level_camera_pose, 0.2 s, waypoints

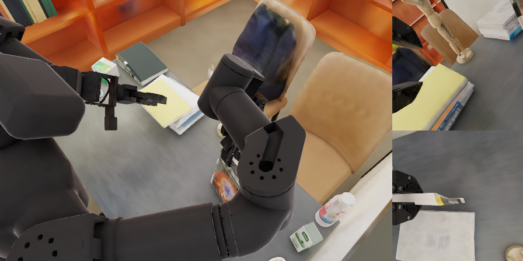R 105 753 397, -7 98 -18, 86 15 48, 14. L -131 792 653, 77 58 25, -63 66 41, 59. Camera 981, 0 83 55, 100 0 0
R526688349493598482586515548014 L467698413577558525437566541059

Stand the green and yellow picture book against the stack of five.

R526688349493598482586515548000 L463700409581551529442574533060
